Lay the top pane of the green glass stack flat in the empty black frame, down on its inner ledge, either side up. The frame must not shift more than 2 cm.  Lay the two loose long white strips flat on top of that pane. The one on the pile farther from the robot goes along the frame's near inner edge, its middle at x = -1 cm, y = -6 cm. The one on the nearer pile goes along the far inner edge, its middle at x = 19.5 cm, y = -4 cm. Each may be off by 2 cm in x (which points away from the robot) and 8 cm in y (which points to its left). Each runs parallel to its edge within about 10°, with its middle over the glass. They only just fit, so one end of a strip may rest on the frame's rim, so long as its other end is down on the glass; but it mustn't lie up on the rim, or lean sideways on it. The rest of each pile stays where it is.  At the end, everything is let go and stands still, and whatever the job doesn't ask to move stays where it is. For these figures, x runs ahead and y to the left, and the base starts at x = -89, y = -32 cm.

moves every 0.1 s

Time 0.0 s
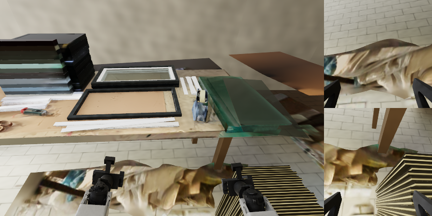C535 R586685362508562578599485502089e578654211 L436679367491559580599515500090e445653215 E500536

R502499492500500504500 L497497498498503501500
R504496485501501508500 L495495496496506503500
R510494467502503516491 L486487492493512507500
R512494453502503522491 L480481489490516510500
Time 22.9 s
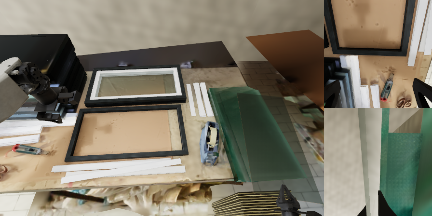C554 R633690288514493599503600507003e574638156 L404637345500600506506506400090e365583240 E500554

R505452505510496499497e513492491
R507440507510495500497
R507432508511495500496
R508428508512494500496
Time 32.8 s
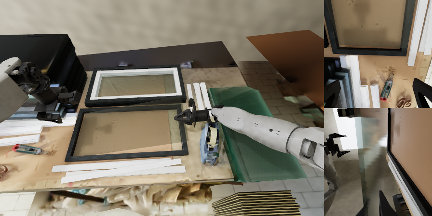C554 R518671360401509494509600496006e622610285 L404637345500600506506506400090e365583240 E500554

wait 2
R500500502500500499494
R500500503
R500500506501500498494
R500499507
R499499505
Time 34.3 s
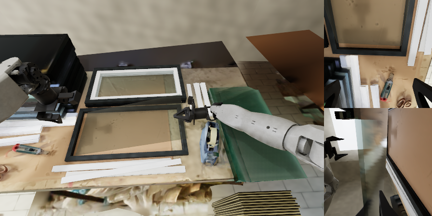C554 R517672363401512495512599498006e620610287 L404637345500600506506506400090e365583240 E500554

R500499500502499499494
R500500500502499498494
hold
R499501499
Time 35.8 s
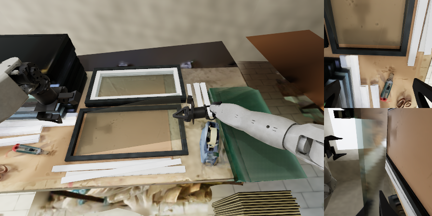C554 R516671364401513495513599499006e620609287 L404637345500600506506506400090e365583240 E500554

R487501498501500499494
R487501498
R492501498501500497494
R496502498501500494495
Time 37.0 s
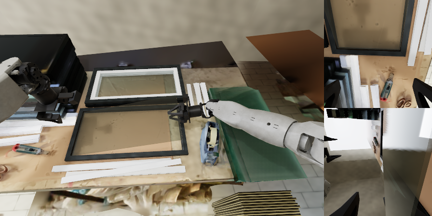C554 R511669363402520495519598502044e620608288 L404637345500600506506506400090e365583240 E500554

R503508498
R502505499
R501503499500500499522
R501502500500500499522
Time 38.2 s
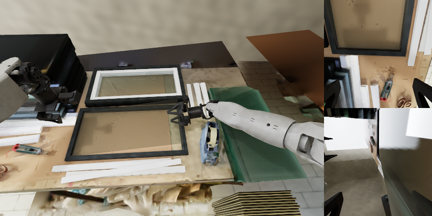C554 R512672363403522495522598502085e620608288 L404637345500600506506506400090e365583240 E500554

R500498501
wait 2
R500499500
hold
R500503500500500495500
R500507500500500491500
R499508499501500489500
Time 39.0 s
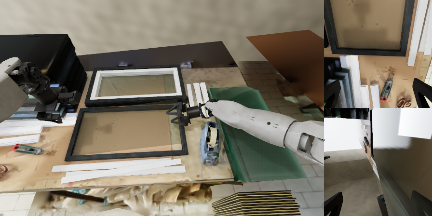C554 R511674363405531495531595502086e620607289 L404637345500600506506506400090e365583240 E500554

R498508499501500488500
R498509498501499487500e500500499
R499510498501499487500e499502498
R498511497501500488500
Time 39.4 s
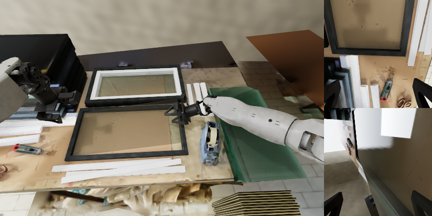C554 R511678364412548496548588503086e620606289 L404637345500600506506506400090e365583240 E500554

R499514495500500487500
R499512497501500488500
R499510499501499488500
R498510498501499487500e493504501
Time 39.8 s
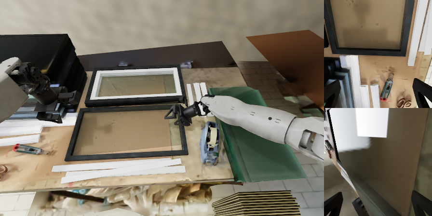C554 R513684364423564497564577504086e620605290 L404637345500600506506506400090e365583240 E500554

R496510497501499488500e492506500
R495512495500499489500
R497515493500499488500
R495507495500499493500
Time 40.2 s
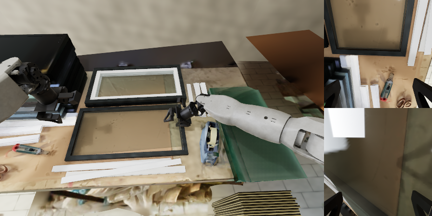C554 R514689363435576497576565504086e617606291 L404637345500600506506506400090e365583240 E500554

R496502498500499497500e495506497
R499503498500499497500e496508496
R500508497500500496500
R500510494500499496500
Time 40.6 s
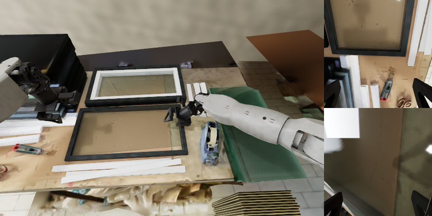C554 R514690364438578498578562504086e616608291 L404637345500600506506506400090e365583240 E500554

R500508496500499497500
R502508497500500497500
R501506497
R499503497e498505496
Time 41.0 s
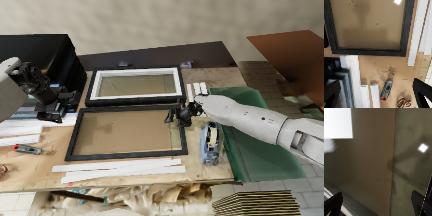C554 R515692364441580498580559504086e615608291 L404637345500600506506506400090e365583240 E500554

R498502496e498505497
R497502496
R497501496
R497501496
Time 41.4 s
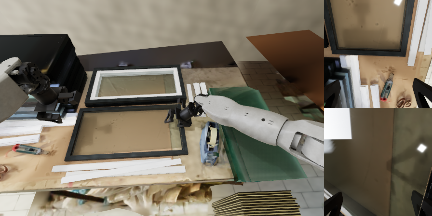C554 R516692364441581498581559504086e615609290 L404637345500600506506506400090e365583240 E500554

R497500497
R497500497
R497500498
R498499498
R498499499
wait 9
R500499500500500499500
R500499500500500498500
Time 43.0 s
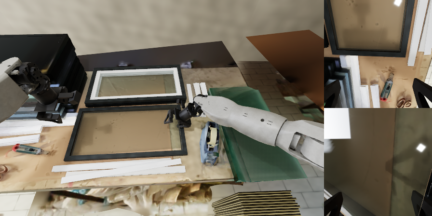C554 R515693364441581498581559504086e615610290 L404637345500600506506506400090e365583240 E500554

R502499500500500497500
R503498500500500497500
R506498501
R509498501e503503496
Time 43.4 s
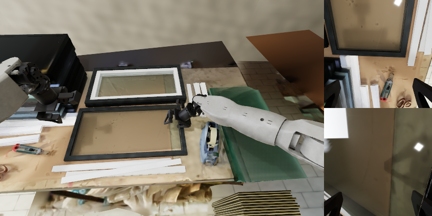C554 R515693363443582498582557504086e615609290 L404637345500600506506506400090e365583240 E500554

R512496502e505502494
R514495501
R515493501
R513488502
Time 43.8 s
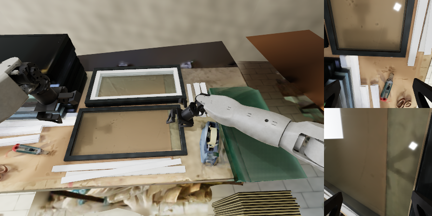C554 R518692363443582498582557504086e617610289 L404637345500600506506506400090e365583240 E500554

R510487503
R515495504500500497500
R515503501500500496500
R515506501500501496500
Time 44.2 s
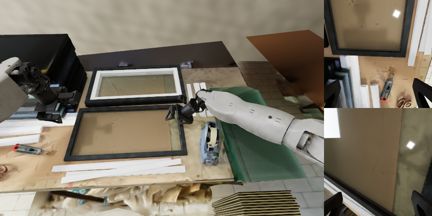C554 R517685364441580497580559505086e618608289 L404637345500600506506506400090e365583240 E500554

R514507501500501496500
R512507500500501496500
R512507500500501496500
R512506500500501496500
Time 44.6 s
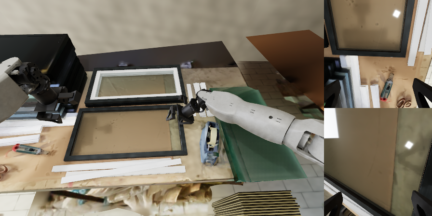C554 R518686364442581497581558505086e618608289 L404637345500600506506506400090e365583240 E500554

R509504500
R506503500
R502501500
hold
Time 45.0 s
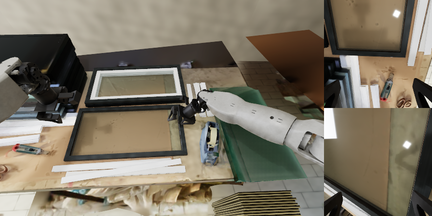C554 R520687364443582497582557505086e619608289 L404637345500600506506506400090e365583240 E500554

hold
hold
hold
R502492500 L504503497
R505485501 L508507495
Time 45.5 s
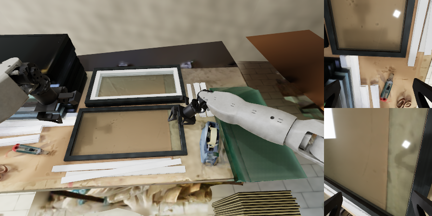C554 R520687364444583497583556505086e619608289 L404637345500600507506507400090e365583240 E500554

R512470501 L517517488499499500493
R519456504 L524525481499499500493
R526447506502501502500 L533533475498499500488
R530447505502502503500e524506475 L536537472497499500492
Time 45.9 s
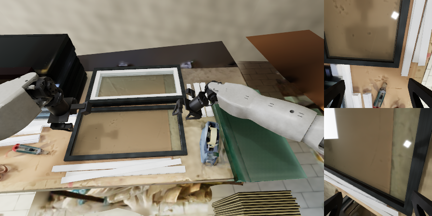C554 R527670365443582499582557505086e629602286 L414647337499600505509506401075e366586238 E500554

R542461498503507506500e534512460 L538537473498499499488
R552475486502511510500e545509448 L538536473499499499493e506515496
R566492472503514513500e559501434 L537536472498499500488
R582495477505519515500e565491425 L537535472498499500493
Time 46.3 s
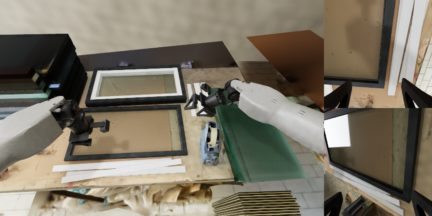C554 R540660362433574508574567498086e641603272 L428662327499600503511503401059e368593236 E500554

R590491481507522517500e565482420 L538534475499499499488
R593490478508523519500e563475416 L538535473498499499493
R597490475509524521500e559469414 L538536472498499499488
R603493472509525521500e555463413 L539535473499499499493
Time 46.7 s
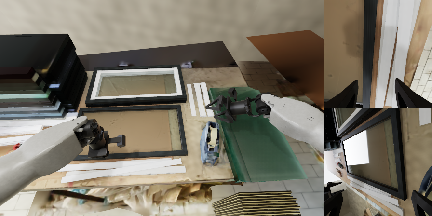C554 R562657359424559528559580490086e656599253 L442676317499600502513502401043e373603235 E500554

R608492471510526522500e550457416 L537534475499499499490e520533491
R611489471511527523500e545452421 L534533476498499499494e522534489
R615487470511529524500e540447426 L527532480498499499494
R619486468512530525500e533452427 L520529484
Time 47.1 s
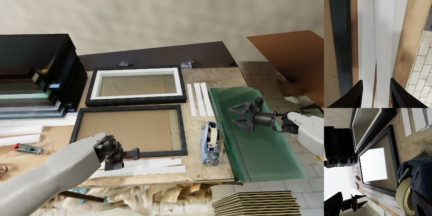C554 R581655355422544545542589486086e665593238 L454688309501600501513500401034e380614232 E500554

R620486468512530525500e523471421 L508524493
R623484468513531526500e513488414 L502519498e512516490
R616484469513530526500e506501414 L500513500e511514490
R616486468512529525500e502506414 L502511496
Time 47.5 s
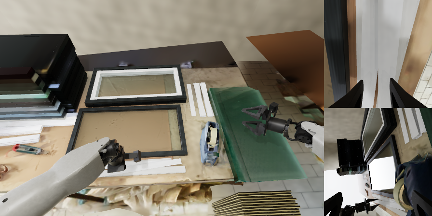C554 R594653352424533556530594485086e668590228 L455696309499600502515502401032e384620229 E500554

R610487470511527522500e502504420 L504507494
R604488472511525520500e502502427 L501501498
R595489473510523517500e502501434
R587491474508521515500e501499440
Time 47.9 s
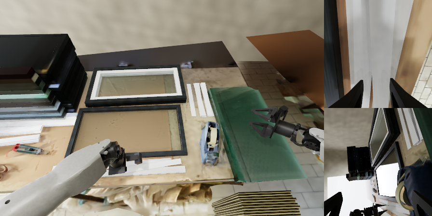C554 R602652350426525563521597487086e668592221 L456697308500600501514501401032e385621228 E500554

R578493475507518513500e501498447
R570494477506516510500e501497453
R560496479505514508500e501496460
R550497482504511507500e501496467
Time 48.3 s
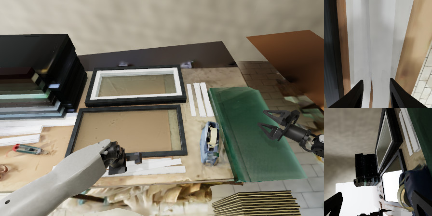C554 R612650348430518570514598489086e668592215 L456697308500600501514501401032e385621228 E500554

R540499484503509505500e501496474
R529501487502506504500e500497481
R517504490500504502500e500498488
R505506494
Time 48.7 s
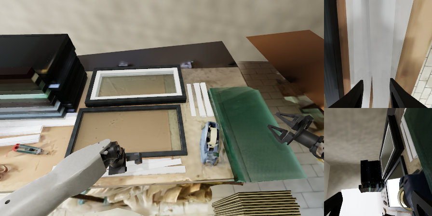C554 R621650345435514575510599490086e669591209 L456697308500600501514501401032e385621228 E500554

R499502498
R499497500
R499498500
R499498500
R500497501
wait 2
L500502499
L500504498
L501506497
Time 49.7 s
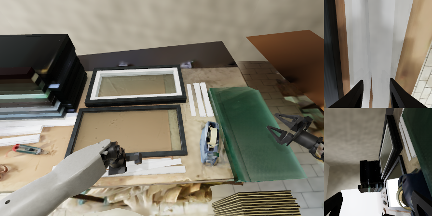C554 R621650344435514575510599490086e669591209 L456698307500600501514501401032e385621228 E500554

L501508496e509510489
L502508496e510512488
L503508495
L503508494
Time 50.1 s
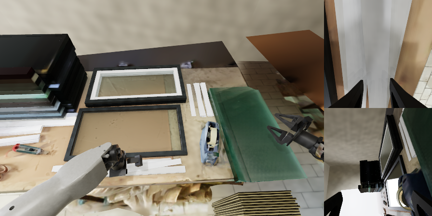C554 R621650344435514575510599490086e669591209 L456701306500600501514501401032e388624225 E500554

L501505499
L501504500e510509491
L501503501e511511489
L503504497
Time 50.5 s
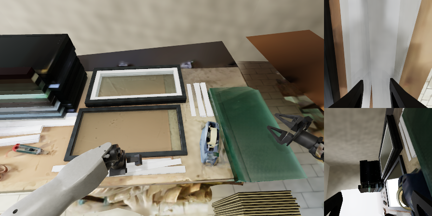C554 R621650344435514575510599490086e669591209 L455702307500600502514502401032e390627223 E500554

L504503494
L501500498
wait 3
L500500498
L501500497
L501500497e509507490
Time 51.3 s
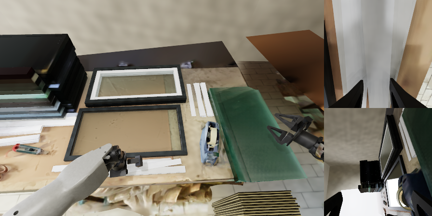C554 R621650344435514575510599490086e669591209 L456702307500600502514502401032e391627222 E500554

L500501497e511510488
L503501498
L503500498
L502500499
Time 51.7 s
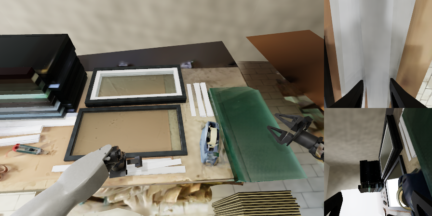C554 R621650344435514575510599490086e669591209 L455703306499600502515502401032e393630219 E500554

L502500499e508506494
L502500499e508506494
L503501498
hold
